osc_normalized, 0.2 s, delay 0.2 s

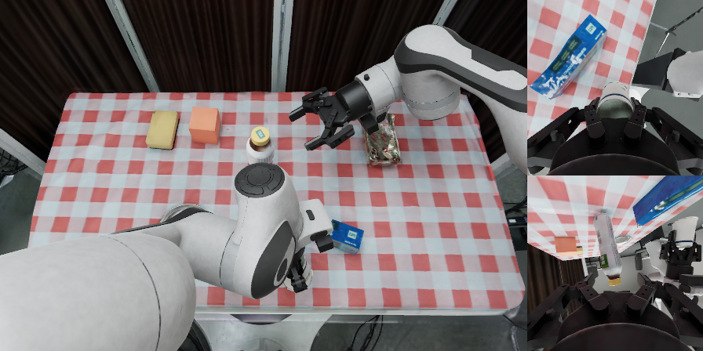R 548 -112 193, -38 87 -32, -92 -33 20, 85. L 268 -96 107, -20 -21 -96, -93 -28 25, 59. Camera 136 -34 858, 42 0 -91, 0 -100 0

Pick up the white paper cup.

[-0.120, 0.017, 0.093, 0.062, 0.242, -0.187, -0.99, 0.180, 0.128, 0.157, -0.286, 0.217, 0.112, -0.39]
